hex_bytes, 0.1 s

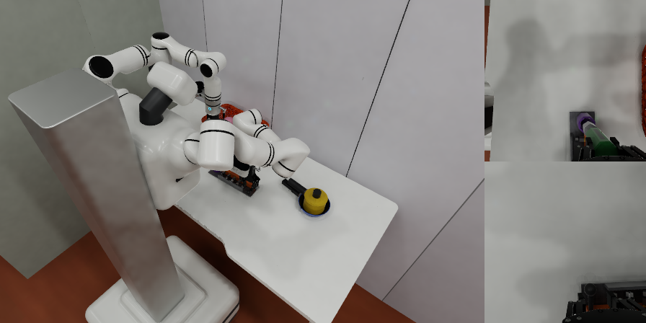R 26 964 805, 0 100 0, -80 0 60, 36. L -116 840 950, -5 100 5, 61 -1 80, 28. Camera 1027, 0 72 70, 100 0 0

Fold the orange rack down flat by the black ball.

8008008008008008006C47FC8048188058217EDFDB
